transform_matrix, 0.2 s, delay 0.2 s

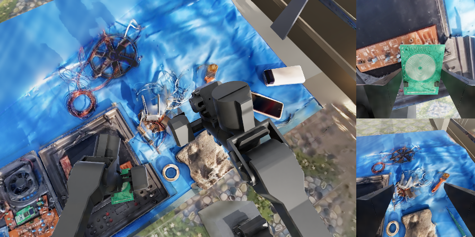R 354 -225 281, 78 1 -63, 1 -100 -1, 86. L 300 51 60, -1 0 -100, -27 -96 0, 60. Camera 181 -87 777, 30 -15 -94, -45 -89 0
right matrix: 0.632 0.012 0.775 0.354 0.002 -1.000 0.014 -0.225 0.775 -0.008 -0.632 0.281; gripper: 0.086
left matrix: 0.963 -0.270 -0.008 0.300 -0.270 -0.963 0.003 0.051 -0.009 -0.001 -1.000 0.060; gripper: 0.060

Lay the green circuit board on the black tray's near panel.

right matrix: 0.631 0.011 0.776 0.354 0.001 -1.000 0.013 -0.225 0.776 -0.008 -0.631 0.281
left matrix: 1.000 0.008 -0.014 0.268 0.008 -1.000 0.002 0.059 -0.014 -0.002 -1.000 0.054; gripper: 0.044
